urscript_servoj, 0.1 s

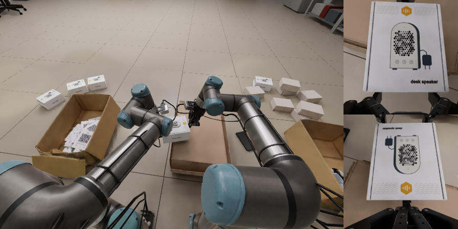R joints 89 -87 99 -97 -74 76, 490 -30 255, -6 28 -96, 97 22 0, 0. L joints 69 -99 114 -113 -101 -125, 448 141 243, 5 -23 -97, -97 -23 0, 88. Camera -87 50 948, 69 3 -72, 6 -100 1
servoj([1.5533, -1.5203, 1.7220, -1.6998, -1.2866, 1.3186]) # right
rq_move(255) # right
servoj([1.1965, -1.7207, 1.9873, -1.9738, -1.7678, -2.1898]) # left
rq_move(0) # left

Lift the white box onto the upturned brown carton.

servoj([1.5055, -1.5469, 1.7487, -1.6943, -1.2856, 1.3046]) # right
rq_move(254) # right
servoj([1.1515, -1.6955, 1.9659, -1.9826, -1.7728, -2.1991]) # left
